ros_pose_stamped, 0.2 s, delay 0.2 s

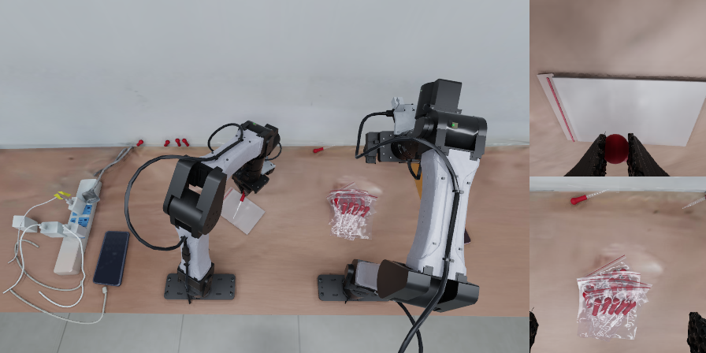R 274 -259 301, 46 2 -89, 1 -100 -2, 94. L 275 96 72, -13 20 -97, -63 -78 -7, 16. Camera -105 28 859, 48 1 -88, 1 -100 -1
right_pose: {position: {x: 0.2735, y: -0.2586, z: 0.3015}, orientation: {x: -0.971, y: -0.001, z: -0.237, w: 0.008}}
right_gripper: {position: 0.0940}
left_pose: {position: {x: 0.2750, y: 0.0963, z: 0.0721}, orientation: {x: -0.937, y: 0.327, z: 0.097, w: 0.072}}
left_gripper: {position: 0.0159}

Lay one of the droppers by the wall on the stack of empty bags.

left_pose: {position: {x: 0.2485, y: 0.1100, z: 0.0743}, orientation: {x: -0.927, y: 0.334, z: 0.150, w: 0.078}}
left_gripper: {position: 0.0000}
